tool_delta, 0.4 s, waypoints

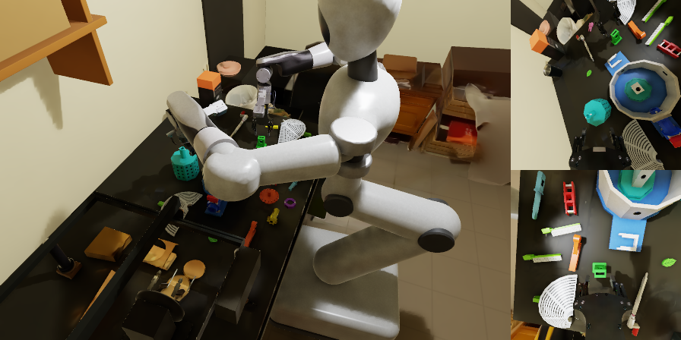R 26 902 1178, -4 96 -26, -98 1 17, 51. L -253 779 938, -14 87 47, 60 46 -66, 57. Camera 976, 0 69 72, 100 0 0

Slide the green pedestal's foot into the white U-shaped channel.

R500502544500500501493 L500500500500500500501
